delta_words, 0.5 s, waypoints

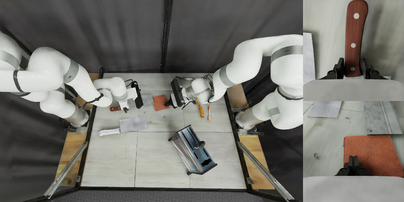R 107 856 379, -76 64 -15, -21 -1 98, 0. L -172 850 361, -2 100 0, -27 -1 96, 35. Camera 880, 0 90 43, 100 0 0

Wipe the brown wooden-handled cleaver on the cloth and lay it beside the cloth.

R right 3 down 3 tipright 1 L right 142 up 2 away 30 tipleft 1 close 35
